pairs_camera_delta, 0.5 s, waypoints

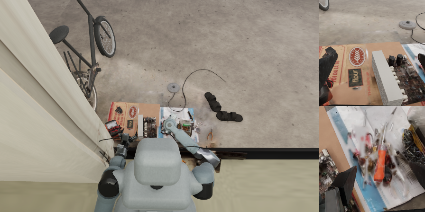R 93 159 1439, 7 9 99, 90 42 -10, 75. L -224 180 1283, 15 -66 74, 99 15 -7, 101. Camera 1451, 3 -54 -84

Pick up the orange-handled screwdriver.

R: position x=-7 y=+11 z=+51 rotation rx=-2.0 ry=+6.5 rz=+5.6 grip=-5
